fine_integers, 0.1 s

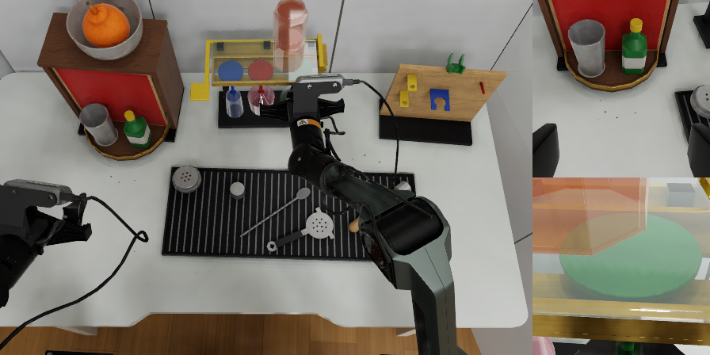R 560 -102 159, 94 6 -33, 7 -100 0, 7. L 275 302 258, 81 -11 -57, -14 -99 0, 71. Camera -2 -38 1001, 39 0 -92, 0 -100 0
55984,-10156,15909,-25302,-869,-17971,674,27476,30154,25837,27271,-1942,14203,7096

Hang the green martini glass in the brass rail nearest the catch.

55988,-9939,15541,-25381,-627,-17873,0,27487,30154,25854,27255,-1943,14227,7162
